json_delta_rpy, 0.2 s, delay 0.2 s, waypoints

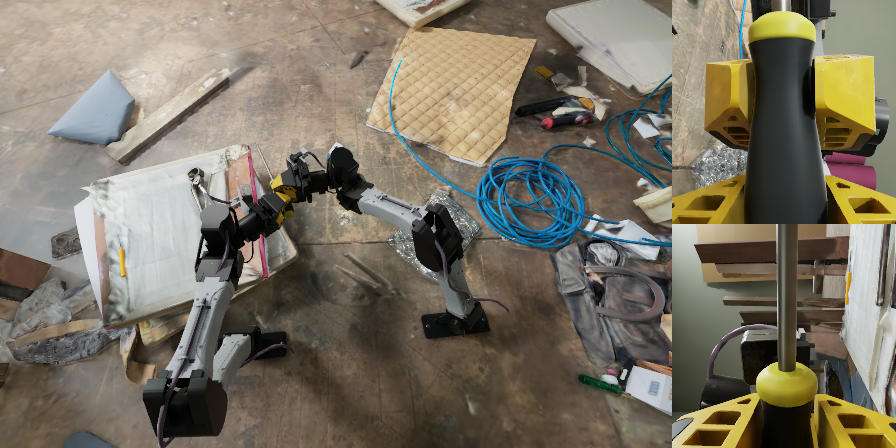R 364 182 282, -17 98 7, -4 6 -100, 25. L 317 162 283, 62 -77 -17, 6 -16 98, 33. Camera -43 80 902, 42 -6 -90, -11 -99 1

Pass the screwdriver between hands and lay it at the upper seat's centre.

{"right": {"position": {"x": 0.6, "y": 0.0, "z": 2.7}, "rotation": {"roll": 0.4, "pitch": 0.2, "yaw": -0.1}, "grip": 0.52}, "left": {"position": {"x": 0.1, "y": 0.9, "z": -0.2}, "rotation": {"roll": 0.1, "pitch": -0.2, "yaw": 0.1}, "grip": 0.00}}
